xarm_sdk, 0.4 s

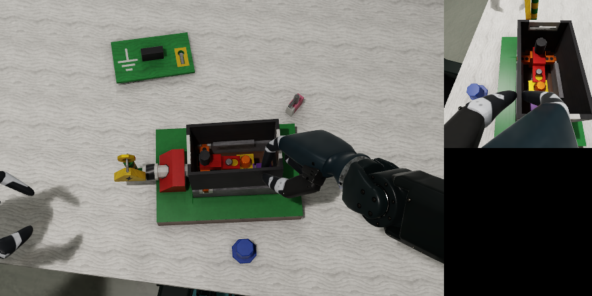R 465 -27 144, -15 66 -74, 98 19 -3, 4, tips -8 81 197, 0 106 194, -12 80 139, -35 88 135, -57 99 133. L 345 282 225, 14 -87 -47, 96 24 -16, 45, tips -16 73 181, -7 170 173, 5 111 123, 28 117 119, 51 127 115. Camera 196 -3 1006, 33 5 -94, 14 -99 0
right.set_servo_cartesian([465.4, -27.4, 144.3, -177.3, -42.6, 99.3])
right.set_gripper_position(38)
right.move_thumb(-7.9, 81.0, 196.5)
right.move_index(-0.2, 106.0, 194.2)
right.move_middle(-12.1, 80.1, 138.5)
right.move_ring(-34.9, 88.4, 134.6)
right.move_little(-57.3, 99.3, 133.4)
left.set_servo_cartesian([344.9, 282.2, 225.0, -161.6, 60.5, 120.1])
left.set_gripper_position(394)
left.move_thumb(-16.4, 73.3, 180.6)
left.move_index(-7.3, 170.2, 173.1)
left.move_middle(4.9, 111.1, 123.3)
left.move_ring(28.0, 117.3, 118.8)
left.move_little(51.3, 127.2, 115.1)

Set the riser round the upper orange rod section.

right.set_servo_cartesian([460.1, -32.3, 134.0, -180.0, -44.5, 100.9])
right.set_gripper_position(0)
right.move_index(-0.2, 106.6, 194.5)
left.set_gripper_position(429)
left.move_thumb(-16.3, 73.8, 180.8)
left.move_index(-7.3, 169.5, 173.1)
